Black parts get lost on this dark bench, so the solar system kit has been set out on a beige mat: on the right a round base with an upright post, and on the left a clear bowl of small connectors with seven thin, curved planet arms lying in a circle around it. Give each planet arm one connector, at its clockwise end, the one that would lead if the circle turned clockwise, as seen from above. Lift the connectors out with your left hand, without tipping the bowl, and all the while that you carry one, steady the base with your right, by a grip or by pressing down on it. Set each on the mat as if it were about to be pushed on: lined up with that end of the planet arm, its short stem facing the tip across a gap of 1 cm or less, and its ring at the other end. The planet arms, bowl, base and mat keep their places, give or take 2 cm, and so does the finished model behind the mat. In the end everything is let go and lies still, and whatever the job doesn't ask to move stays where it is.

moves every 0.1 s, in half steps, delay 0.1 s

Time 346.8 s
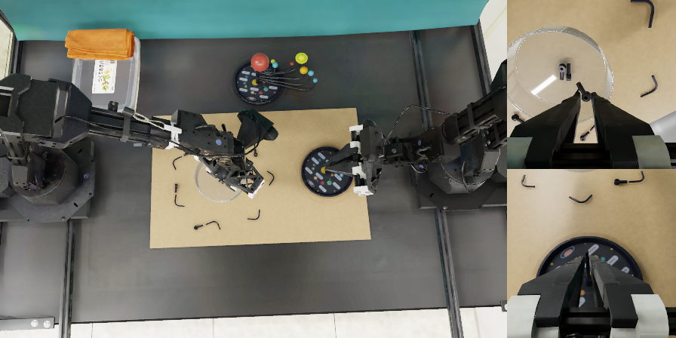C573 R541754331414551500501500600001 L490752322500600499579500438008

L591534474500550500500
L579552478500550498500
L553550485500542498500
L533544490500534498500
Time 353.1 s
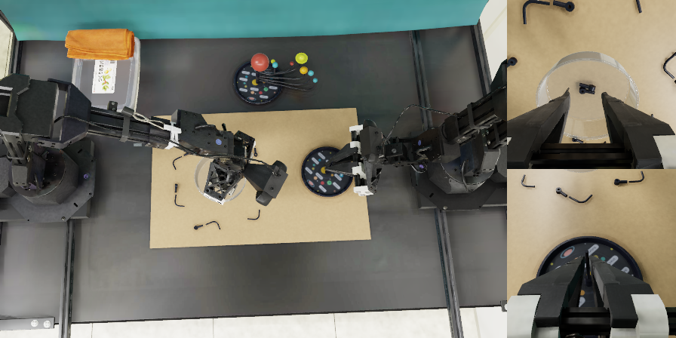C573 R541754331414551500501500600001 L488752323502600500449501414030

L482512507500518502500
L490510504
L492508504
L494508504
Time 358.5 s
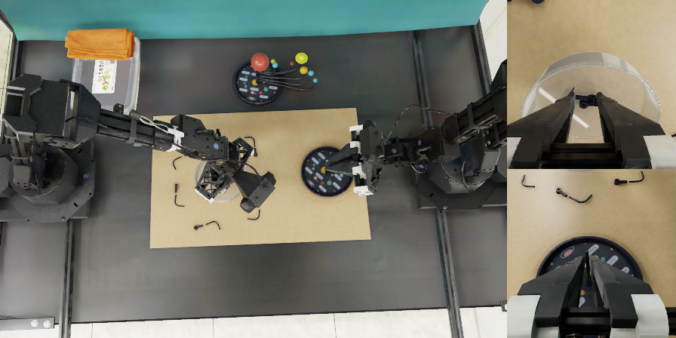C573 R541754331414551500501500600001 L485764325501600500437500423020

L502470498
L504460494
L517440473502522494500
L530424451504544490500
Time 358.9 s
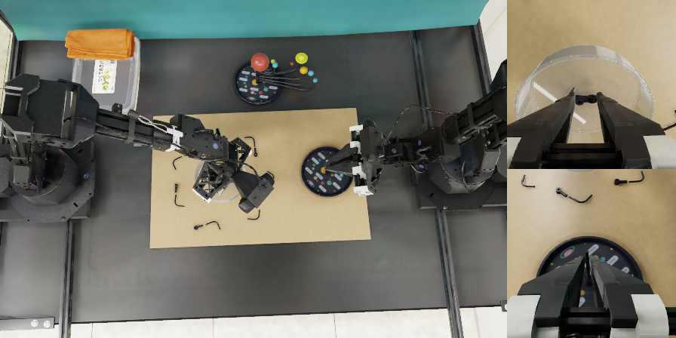C573 R541754331414551500501500600001 L483762324498600500436498423020

L542436420505572486500
L547454404505586484500
L549492404503592482500
L544522410503592482500
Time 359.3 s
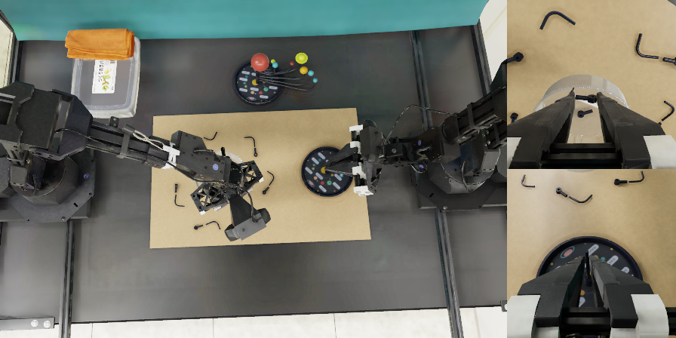C573 R541754331414551500501500600001 L488755311503600502410504458020

L533540444503580486500
L523540471501566488500
L514528493500538492500
L504522502500514496500
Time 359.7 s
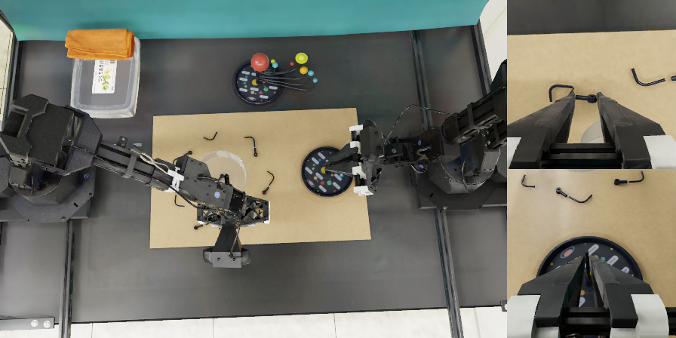C573 R541754331414551500501501600001 L493761301511599499401511504020

L502514504
L502514504
L500510504
L500504504
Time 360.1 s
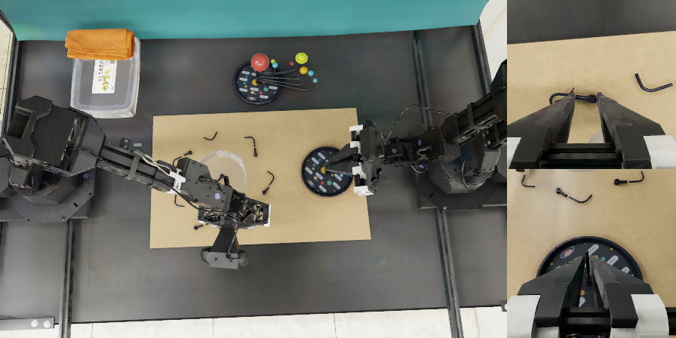C573 R541754331414551500501501600001 L493764301513599498401513508020

L500504504
L500502504
L502502504
hold
hold
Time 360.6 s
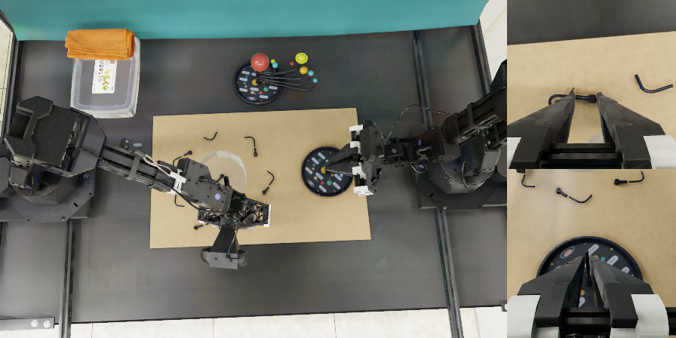C573 R541754331414551500501501600001 L493764301513599498401513508020

hold
hold
hold
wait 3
L500498500500500500514
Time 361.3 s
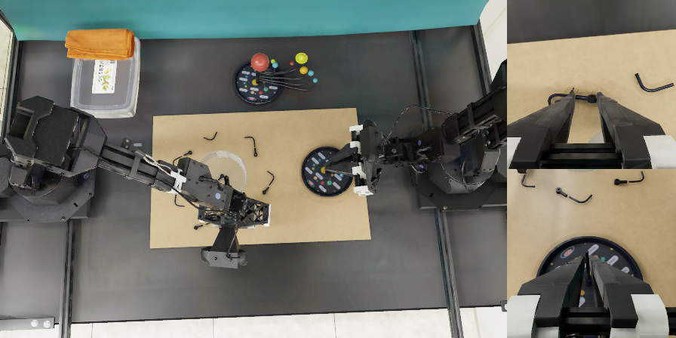C573 R541754331414551500501501600001 L493764301512599499401513508020

L500498500500500500506
hold
hold
hold
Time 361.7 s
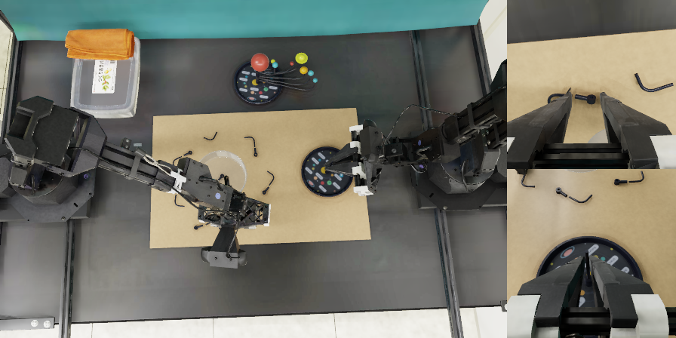C573 R541754331414551500501501600001 L493764301512599499401512508026

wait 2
L502494498
L500492500
L500486500
L504480498
L504468500
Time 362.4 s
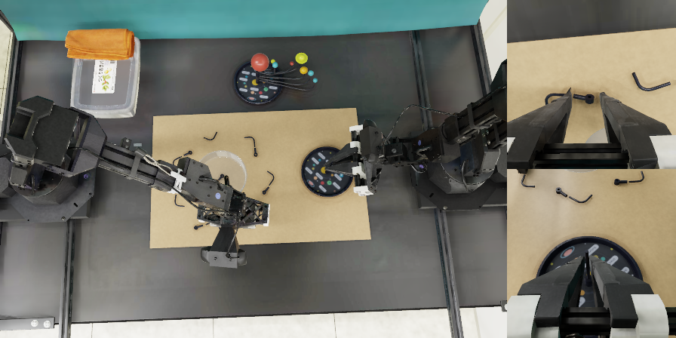C573 R541754331414551500501501600001 L492765301511599499401511508026

L506456502
L495438524498514498500
L484426545498528500500
L464442574500542504500
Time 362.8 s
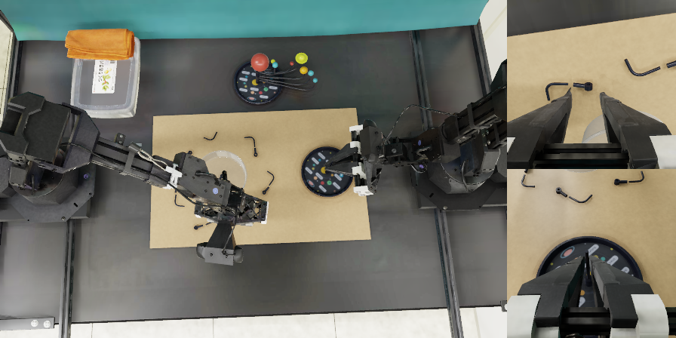C573 R541754331414551500501501600001 L491759303510599498402510514026

L449468594502550508500
L445506593504556508500
L448530588504556508500
L461544556506548508500
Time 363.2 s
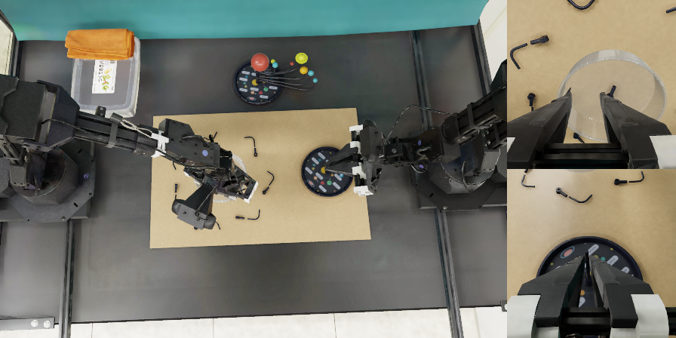C573 R541754331414551500501501600001 L482756321504600498414504551026

L476546531506542506500
L486534509504526504500
L488524499502512504500
L492514496
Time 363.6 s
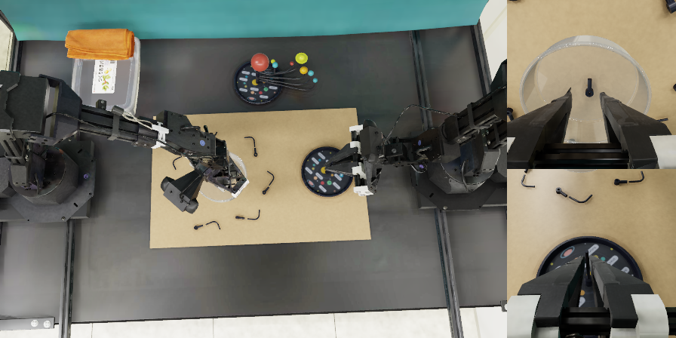C573 R541754331414551500501501600001 L481760326503600499424503564026

L492512496
L492512496
L492512496
L492508496
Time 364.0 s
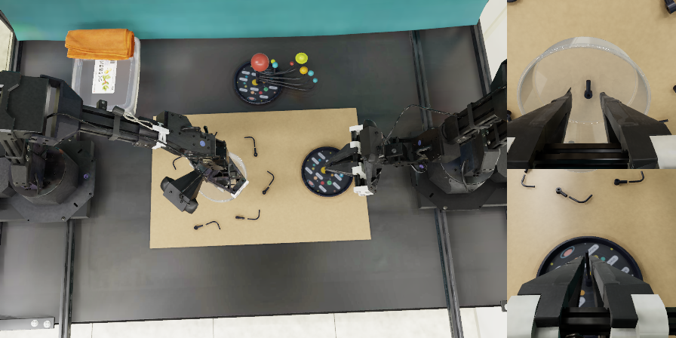C573 R541754331414551500501501600001 L480761326502600500424502565026

L496504496
hold
hold
hold
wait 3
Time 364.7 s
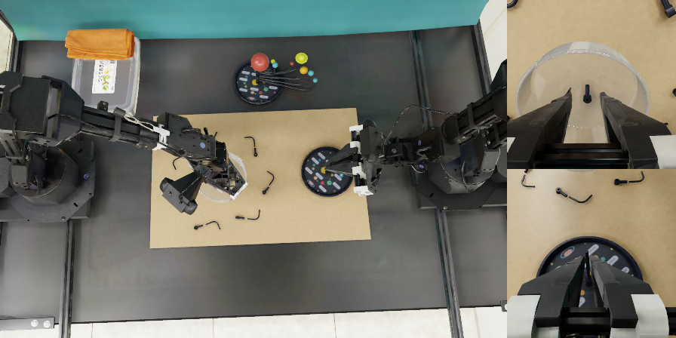C573 R541754331414551500501501600001 L480761325501600500424501565026

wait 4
L500500500500500500494
L500500500498498500494
L500500500500500500494
hold
hold
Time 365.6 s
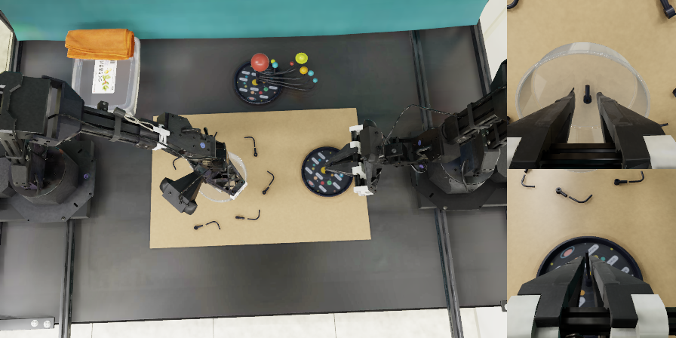C573 R541754331414551500501501600001 L480761325501600499424501565019

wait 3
L500504502
L500510500
L498514500
L500514500
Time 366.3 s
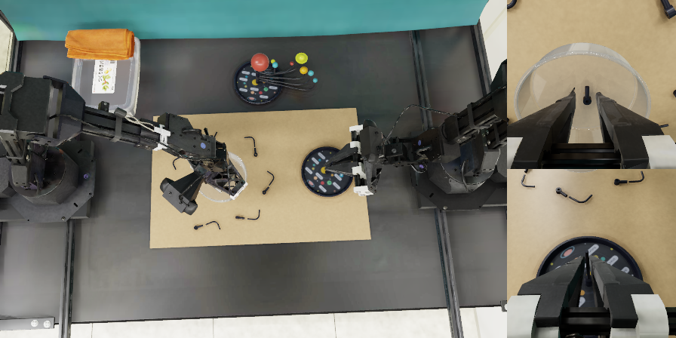C573 R541754331414551500501501600001 L480762325501600500424501565018

L498512500
L500508500
L498506500
L496504500
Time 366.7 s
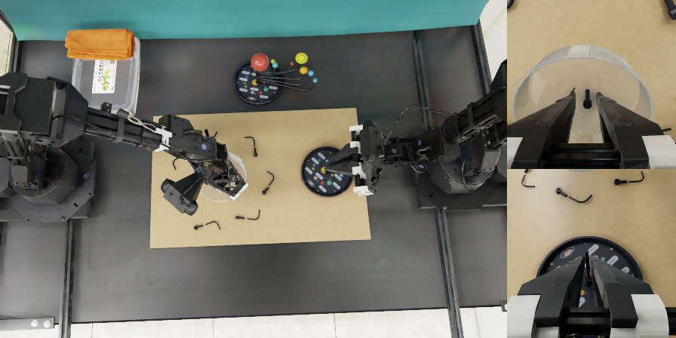C573 R541754331414551500501501600001 L480764325501600500424501565018

hold
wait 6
L500500500500500500494
L500500500500500500494
L502500500500500500491
